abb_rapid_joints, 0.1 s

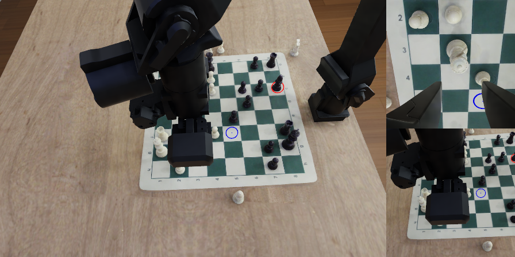R joints 16 99 75 -68 0 16, 290 83 101, -3 -1 -100, -1 -100 1, 28. Camera 271 289 475, 6 -48 -88, -100 2 -7
MoveAbsJ [15.9,99.5,75.5,-68.2,-0.1,16.3], vmax, fine, tool0;
g_MoveTo 28.0;

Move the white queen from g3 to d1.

MoveAbsJ [15.7,101.9,69.7,-60.2,0.1,16.0], vmax, fine, tool0;
g_MoveTo 29.3;
